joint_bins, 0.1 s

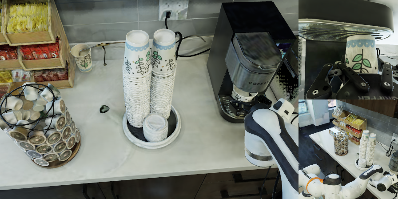R joints 96 -73 -108 -99 6 171 -85, 751 -330 92, 88 29 -37, -31 95 0, 75. Camera 147 -7 850, 60 3 -80, 4 -100 -1

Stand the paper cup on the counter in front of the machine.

123 131 130 123 128 128 129 98
